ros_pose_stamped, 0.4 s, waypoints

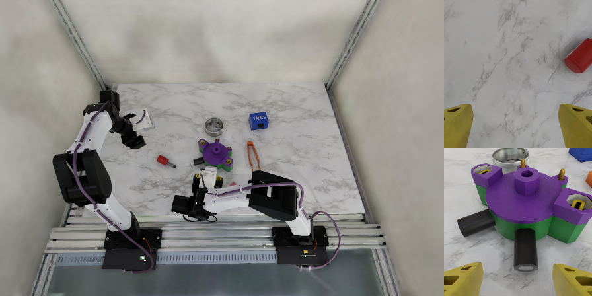R 214 30 64, 89 -11 -44, -14 -99 -3, 54. L 369 302 131, 29 -29 -91, -92 -35 -18, 65. Camera -171 -4 943, 51 -2 -86, -1 -100 1
right_pose: {position: {x: 0.2143, y: 0.0303, z: 0.0642}, orientation: {x: 0.847, y: -0.066, z: 0.527, w: 0.026}}
right_gripper: {position: 0.0545}
left_pose: {position: {x: 0.3693, y: 0.3019, z: 0.1314}, orientation: {x: 0.796, y: -0.568, z: 0.207, w: 0.035}}
left_gripper: {position: 0.0646}

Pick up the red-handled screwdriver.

right_pose: {position: {x: 0.2139, y: 0.0258, z: 0.0648}, orientation: {x: 0.845, y: -0.059, z: 0.530, w: 0.038}}
right_gripper: {position: 0.0536}
left_pose: {position: {x: 0.3331, y: 0.2777, z: 0.1283}, orientation: {x: 0.689, y: -0.669, z: 0.201, w: 0.193}}
left_gripper: {position: 0.0633}
